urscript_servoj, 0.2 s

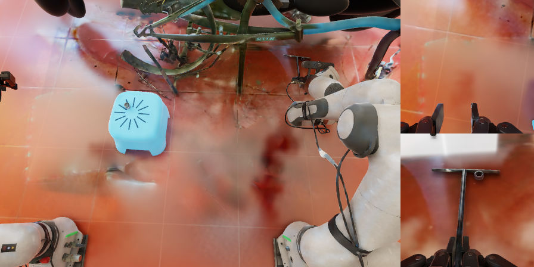R joints -6 42 -3 -119 -11 202 9, 714 -551 46, 65 -5 -76, -9 -100 -1, 12. L joints 3 -19 9 -136 2 129 2, 489 578 333, 21 3 -98, 14 -99 0, 36. Camera 85 -87 1034, 33 1 -94, 2 -100 -1
servoj([-0.1067, 0.7400, -0.0447, -2.0802, -0.1847, 3.5281, 0.1492]) # right
rq_move(221) # right
servoj([0.0590, -0.3291, 0.1491, -2.3683, 0.0380, 2.2501, 0.0372]) # left
rq_move(152) # left

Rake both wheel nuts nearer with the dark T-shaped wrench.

servoj([-0.1104, 0.6103, -0.0419, -2.2467, -0.1944, 3.4957, 0.1495]) # right
rq_move(255) # right
